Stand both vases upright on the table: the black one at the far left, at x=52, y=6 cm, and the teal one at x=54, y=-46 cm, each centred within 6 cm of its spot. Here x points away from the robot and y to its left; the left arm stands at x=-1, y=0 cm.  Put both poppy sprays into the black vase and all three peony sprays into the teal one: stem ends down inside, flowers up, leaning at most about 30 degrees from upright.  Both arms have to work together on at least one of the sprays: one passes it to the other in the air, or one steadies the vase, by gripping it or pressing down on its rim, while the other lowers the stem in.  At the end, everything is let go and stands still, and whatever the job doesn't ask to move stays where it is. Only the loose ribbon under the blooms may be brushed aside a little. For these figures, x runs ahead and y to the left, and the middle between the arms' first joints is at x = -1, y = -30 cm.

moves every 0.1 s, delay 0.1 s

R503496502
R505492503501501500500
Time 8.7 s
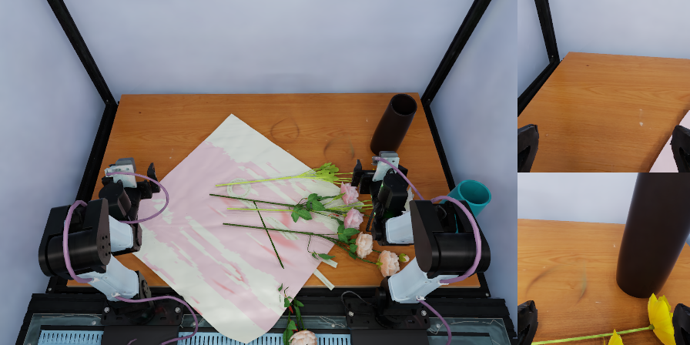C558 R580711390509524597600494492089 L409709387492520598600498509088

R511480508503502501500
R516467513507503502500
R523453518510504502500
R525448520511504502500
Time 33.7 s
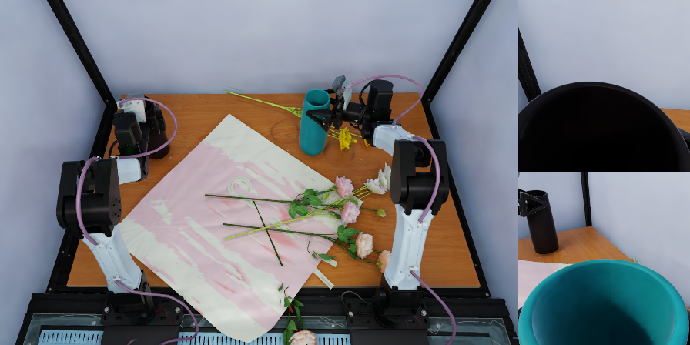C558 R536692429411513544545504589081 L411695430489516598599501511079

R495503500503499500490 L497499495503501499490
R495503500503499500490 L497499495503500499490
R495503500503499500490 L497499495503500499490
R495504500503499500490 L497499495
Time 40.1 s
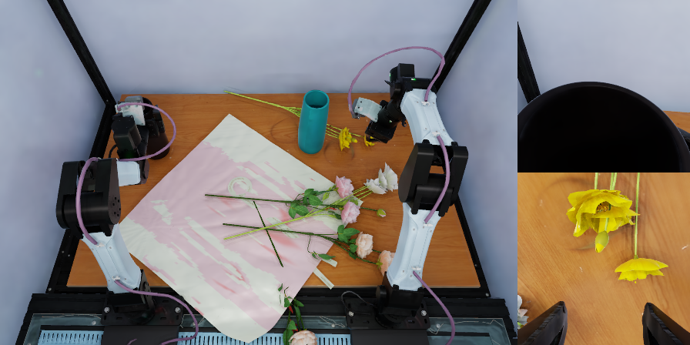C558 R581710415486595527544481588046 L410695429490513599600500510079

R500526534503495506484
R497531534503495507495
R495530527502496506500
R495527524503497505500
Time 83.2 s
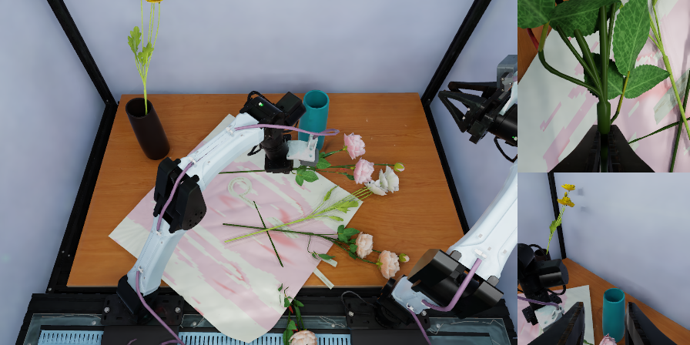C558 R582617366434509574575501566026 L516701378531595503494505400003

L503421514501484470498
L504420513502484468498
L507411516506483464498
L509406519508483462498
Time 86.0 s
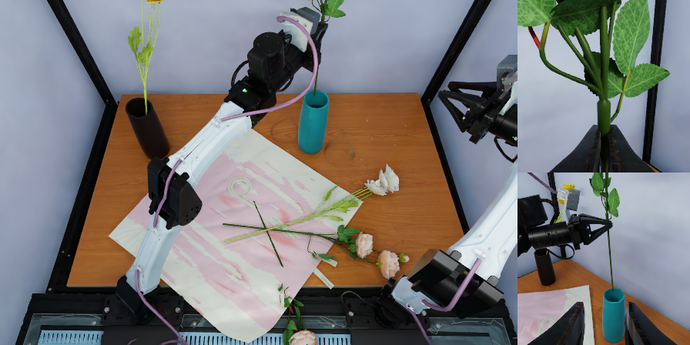C558 R582617366434509574575501566026 L535623423566482573575502433003

L492471494505498493498
L493474494505498494498
L493474494505498494498
L493474494505498494498
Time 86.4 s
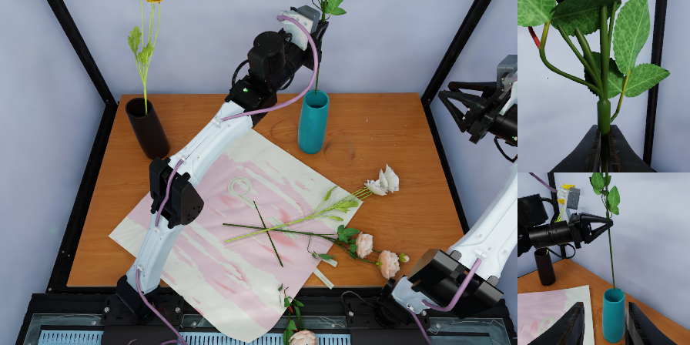C558 R582617366434509574575501566026 L535622423565481573575501434003

L493475494505498494498
L495481495504499495498
L496486496503499497498
L497490497502500498498
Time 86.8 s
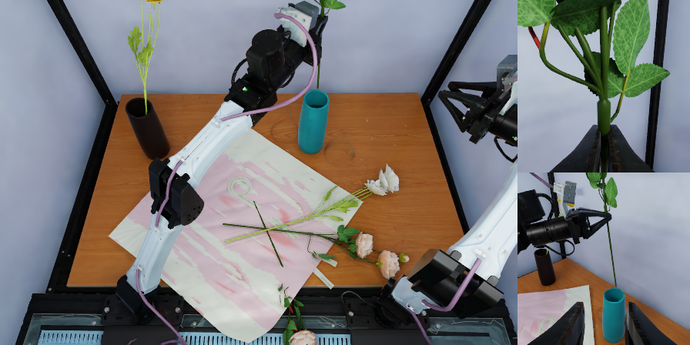C558 R582617366434509574575501566026 L534618423563477574576500435003

L497492497
L498494498
L499496498
L499497499
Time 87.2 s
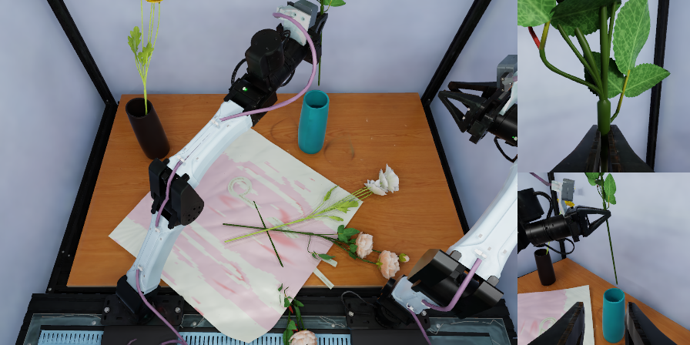C558 R582617366434509574575501566026 L533616422563475574576500435003

L499498499
hold
hold
hold
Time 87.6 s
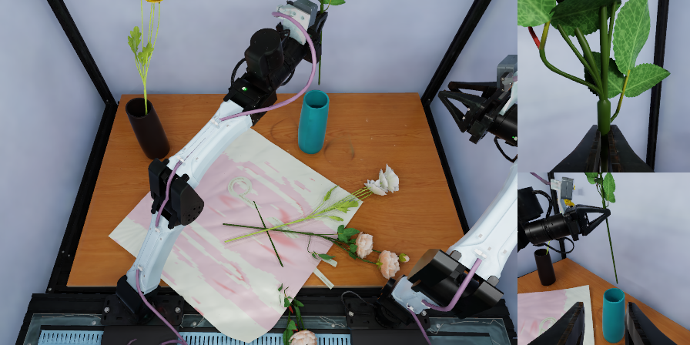C558 R582617366434509574575501566026 L533616422563475574576500435003

L499502501
L499504502
L499508503
L500513504
L502523507498500501498
L501526507497500501498
L501529508497500501498
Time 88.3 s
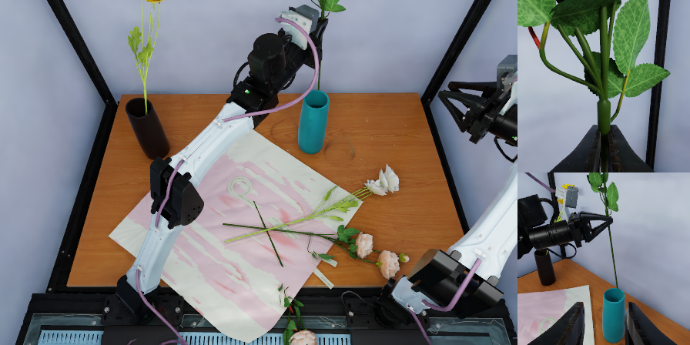C558 R582617366434509574575501566026 L535624424563479574576500435003

L500531508497500500498
L500535510496500501498
L500540513495500501498
L501545516494500502498
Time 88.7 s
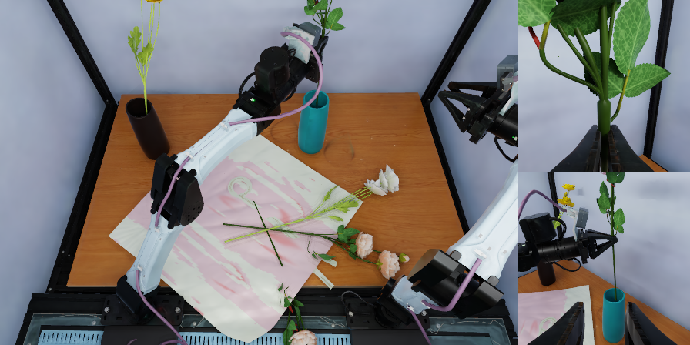C558 R582617366434509574575501566026 L537635426564485575576498435003

L502553519492500502498
L505566524489500504498
L509581528487501506498
L511590528486501507498
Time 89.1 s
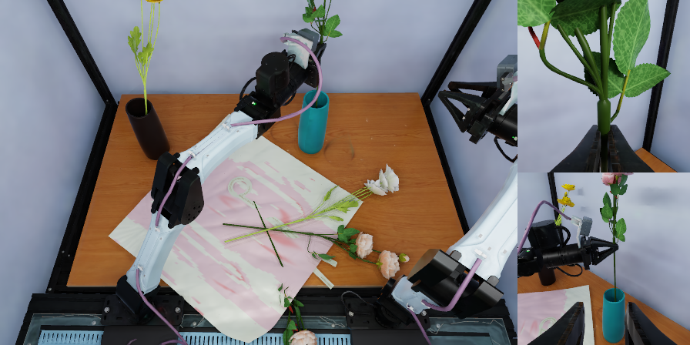C558 R582617366434509574575501566026 L537642429564488576576495435003

L511589525486501507498
L507574518489501506498
L505560513491502505498
L502548509494502504498
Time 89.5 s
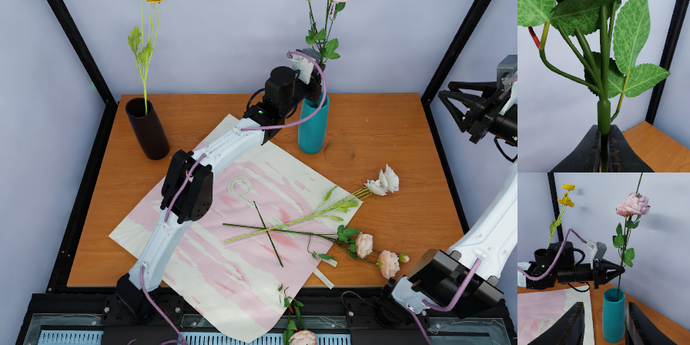C558 R582617366434509574575501566026 L540663435564500577576492436003

L501544507495501503498
L500542506495501503498
L500539506496501502498
L499533506497501502498
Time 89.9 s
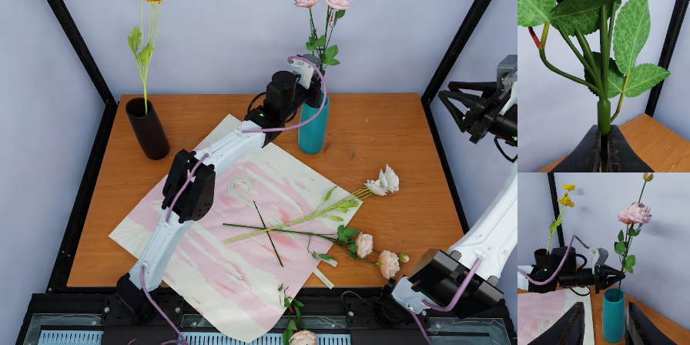C558 R582617366434509574575501566026 L540668435565503576576491436003

L499529506497501502498
L499528506497501502498
L499528506497501502498
L499528506497501502498
